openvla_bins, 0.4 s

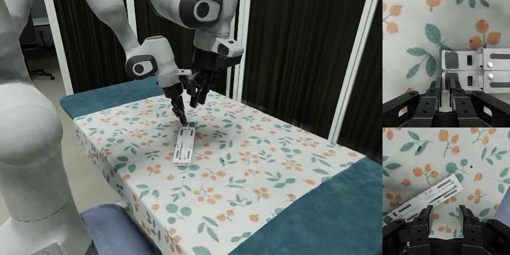R 21 -81 793, -18 84 51, -59 32 -74, 34. L -34 -37 1095, 29 85 44, -7 47 -88, 8. Camera 528, 0 -88 -47

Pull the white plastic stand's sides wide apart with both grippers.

137 128 165 135 110 129 101 134 131 123 128 139 134 0
